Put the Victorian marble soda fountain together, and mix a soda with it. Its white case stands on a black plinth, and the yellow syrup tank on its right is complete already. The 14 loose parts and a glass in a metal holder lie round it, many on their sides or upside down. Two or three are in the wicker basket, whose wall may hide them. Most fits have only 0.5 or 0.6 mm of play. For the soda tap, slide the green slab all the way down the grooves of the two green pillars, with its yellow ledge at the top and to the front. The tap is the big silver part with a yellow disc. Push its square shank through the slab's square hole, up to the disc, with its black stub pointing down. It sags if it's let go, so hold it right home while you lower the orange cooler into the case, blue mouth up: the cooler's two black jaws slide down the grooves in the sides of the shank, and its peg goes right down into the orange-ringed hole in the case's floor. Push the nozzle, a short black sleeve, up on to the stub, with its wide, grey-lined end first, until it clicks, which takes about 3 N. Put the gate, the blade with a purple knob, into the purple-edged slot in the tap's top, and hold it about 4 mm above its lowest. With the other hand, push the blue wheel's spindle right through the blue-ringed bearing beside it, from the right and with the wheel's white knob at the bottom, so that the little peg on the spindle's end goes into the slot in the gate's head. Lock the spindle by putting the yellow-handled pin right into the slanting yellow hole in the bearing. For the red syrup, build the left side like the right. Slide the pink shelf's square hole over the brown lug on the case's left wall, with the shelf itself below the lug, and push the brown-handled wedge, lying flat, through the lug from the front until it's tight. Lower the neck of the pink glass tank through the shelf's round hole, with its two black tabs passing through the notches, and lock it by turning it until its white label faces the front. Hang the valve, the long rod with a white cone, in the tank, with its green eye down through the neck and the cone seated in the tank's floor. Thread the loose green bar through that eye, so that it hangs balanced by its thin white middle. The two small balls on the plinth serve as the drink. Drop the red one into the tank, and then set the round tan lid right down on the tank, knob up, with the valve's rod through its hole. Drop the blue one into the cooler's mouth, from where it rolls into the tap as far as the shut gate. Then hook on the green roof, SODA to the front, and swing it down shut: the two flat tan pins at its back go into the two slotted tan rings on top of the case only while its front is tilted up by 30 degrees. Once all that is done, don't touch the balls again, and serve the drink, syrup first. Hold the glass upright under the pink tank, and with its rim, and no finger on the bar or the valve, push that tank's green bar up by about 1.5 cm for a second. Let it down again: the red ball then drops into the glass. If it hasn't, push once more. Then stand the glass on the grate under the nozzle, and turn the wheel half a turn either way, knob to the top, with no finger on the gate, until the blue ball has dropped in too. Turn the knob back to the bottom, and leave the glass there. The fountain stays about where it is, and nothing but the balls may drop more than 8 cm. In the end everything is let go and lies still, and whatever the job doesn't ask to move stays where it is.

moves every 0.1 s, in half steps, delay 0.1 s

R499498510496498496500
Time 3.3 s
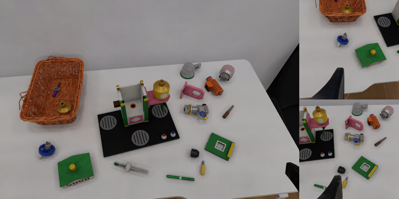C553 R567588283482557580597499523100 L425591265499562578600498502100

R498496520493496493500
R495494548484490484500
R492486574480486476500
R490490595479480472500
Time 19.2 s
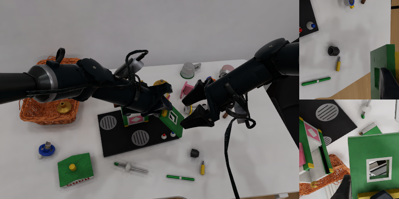C553 R520617325430571492485474404081 L510618331567571522574433495016

L467484545559572528490
L457490544559574532490
L449494545559574534490
L443502548557574536490
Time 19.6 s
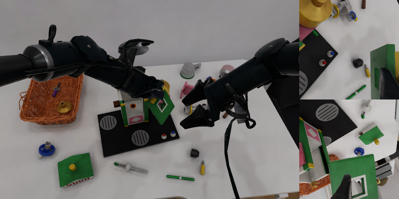C553 R520617325430571492485474404081 L504615339564574521572452449016

L436508552554574540490
L432522553548574541490
L430532555544574543490
L443532542533560536490
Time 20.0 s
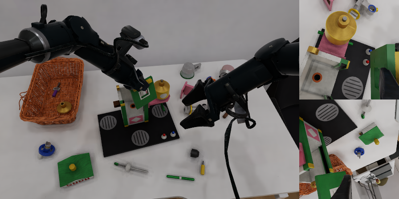C553 R520617325430571492485474404081 L493617349556580519550484415016

L457530532523546529490
L476518516512528517490
L489508507507516509490
L496502502504508504490
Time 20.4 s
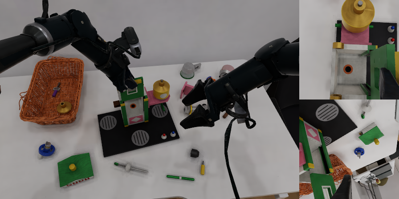C553 R520617325430571492485474404081 L486621354549586516531500405016

hold
hold
L504502498
L510504497
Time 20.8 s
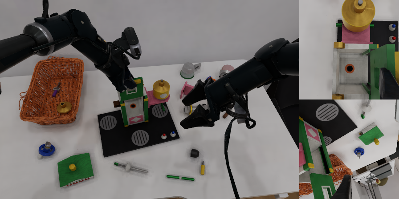C553 R520617325430571492485474404081 L486621354549586516529501404016

L512504497
L511504495
L508502497
L506500499
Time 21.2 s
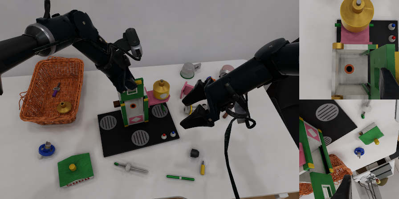C553 R520617325430571492485474404081 L486622353548586516528501404016

L506500499
L506500499
L506500499
L504500498
hold
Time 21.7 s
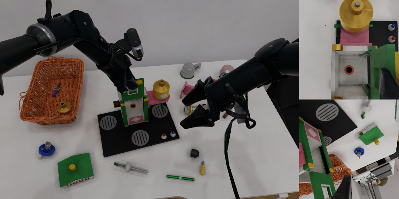C553 R520617325430571492485474404081 L487622353548586515528502404016

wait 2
L498502502
L498506502
L498508502
L498508502
L498508504
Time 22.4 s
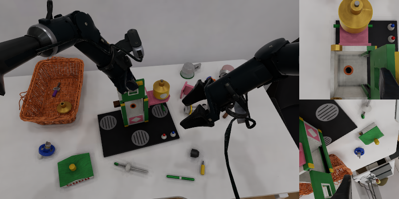C553 R520617325430571492485474404081 L487622353548586515527501404016

L498508504
L498510504
L498510504
L498508504
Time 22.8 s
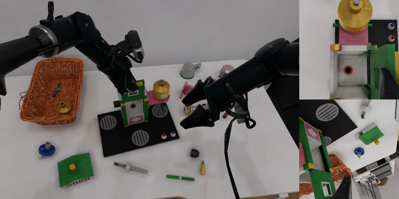C553 R520617325430571492485474404081 L487623353548586515527501404016

L498506502
L498506502
L498506502
L498504502
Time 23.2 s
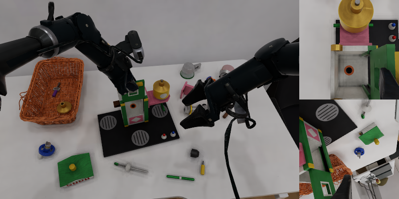C553 R520617325430571492485474404081 L487624353548586515527502404016

L498504502
hold
hold
hold
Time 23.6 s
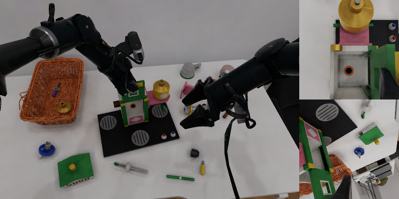C553 R520617325430571492485474404081 L487624353548586515527502404016

hold
L500504500
L500510500
L500522502
L500530502
L500538502
L500542502
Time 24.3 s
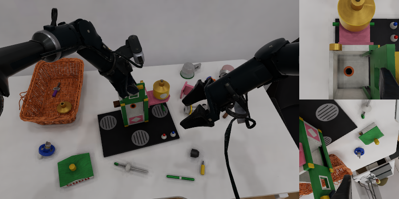C553 R520617325430571492485474404081 L487628353548586515527502404016

L502544502
L502544500
L500542500500500498490
L500538500
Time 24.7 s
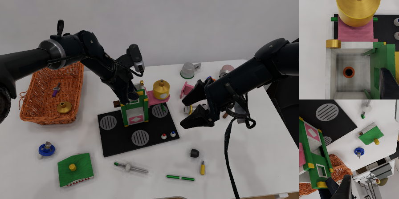C553 R520617325430571492485474404081 L487635353548586515528501404016

L502528500
L502524500
L500520500
L500518500
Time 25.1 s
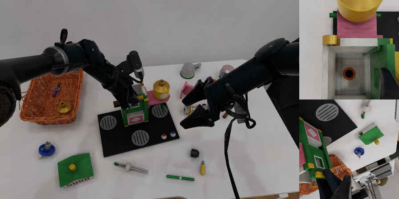C553 R520617325430571492485474404081 L487640353549586515528501404016

L500512500
L502512500
L502514500
L500514500
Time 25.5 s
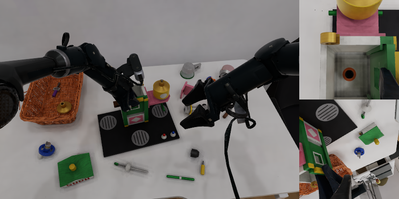C553 R520617325430571492485474404081 L487643353549586515528501404016

L500510500
L500508500
L500504500
hold
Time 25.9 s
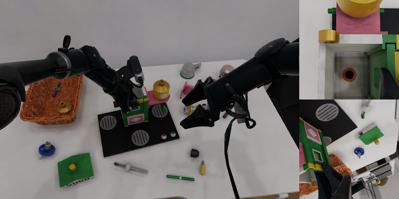C553 R520617325430571492485474404081 L487644353549586515528501404016

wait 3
L500502500
L500500498
hold
hold
L500500500498500500514
L500500500498500500510
L500500498498500500507
L502496500
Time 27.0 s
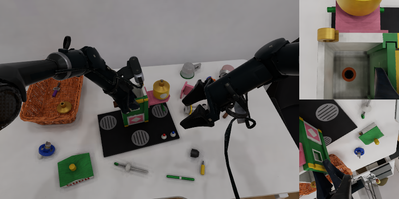C553 R520617325430571492485474404081 L487645353549586515528501404025

L502494500
L502494500
L494480497
L484468496
L477456494
L473452489
